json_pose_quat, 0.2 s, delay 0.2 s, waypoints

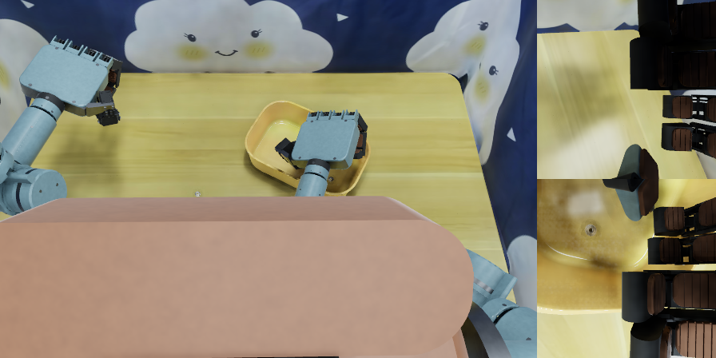R 472 -154 46, -3 -32 -95, -76 63 -19, 7, tips -69 -82 98, -69 -100 105, -44 -103 98, -14 -82 62, 5 -92 52. L 508 274 167, 2 15 -99, 100 9 4, 21, tips -72 82 101, -70 109 105, -48 122 106, -12 82 60, 8 91 52. Camera 8 -14 846, 44 -2 -90, -1 -100 1
{"right": {"position": [0.472, -0.154, 0.046], "rotation": [0.082, 0.409, -0.898, 0.143], "gripper": 0.007, "thumb": [-0.069, -0.082, 0.098], "index": [-0.069, -0.100, 0.105], "middle": [-0.044, -0.103, 0.098], "ring": [-0.014, -0.082, 0.062], "little": [0.005, -0.092, 0.052]}, "left": {"position": [0.508, 0.274, 0.167], "rotation": [0.044, -0.670, -0.738, -0.064], "gripper": 0.021, "thumb": [-0.072, 0.082, 0.101], "index": [-0.070, 0.109, 0.105], "middle": [-0.048, 0.122, 0.106], "ring": [-0.012, 0.082, 0.060], "little": [0.008, 0.091, 0.052]}}

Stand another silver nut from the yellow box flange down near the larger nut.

{"right": {"position": [0.470, -0.148, 0.074], "rotation": [0.082, 0.408, -0.898, 0.142], "gripper": 0.006, "thumb": [-0.070, -0.081, 0.099], "ring": [-0.014, -0.081, 0.062], "little": [0.005, -0.092, 0.053]}, "left": {"position": [0.507, 0.273, 0.167], "rotation": [0.041, -0.673, -0.736, -0.062], "gripper": 0.022, "thumb": [-0.071, 0.083, 0.100], "index": [-0.069, 0.108, 0.105], "middle": [-0.048, 0.121, 0.106], "ring": [-0.012, 0.082, 0.061], "little": [0.008, 0.092, 0.053]}}
